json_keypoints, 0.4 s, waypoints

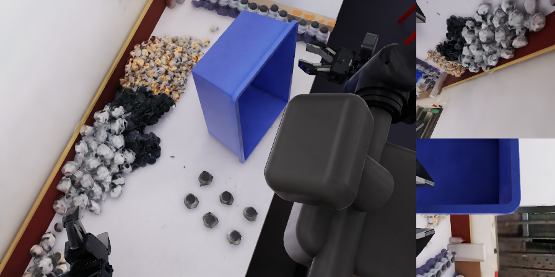R 135 -438 279, 99 -8 -15, -8 -100 -3, 52. L 470 174 307, 48 -73 -48, 47 -24 85, 105. Camera 166 212 1195, 13 -33 -93, -93 -37 0
{"right": {"points": [16.8, -428.1, 297.0, 138.1, -402.0, 280.2, 132.0, -473.3, 278.2]}, "left": {"points": [412.2, 262.2, 363.9, 499.9, 159.2, 359.9, 440.6, 188.9, 253.8]}}

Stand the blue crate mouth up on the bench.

{"right": {"points": [14.2, -428.3, 296.9, 135.0, -402.5, 278.3, 129.4, -471.9, 275.9]}, "left": {"points": [413.4, 268.3, 361.3, 503.0, 167.0, 356.4, 442.5, 195.9, 250.7]}}
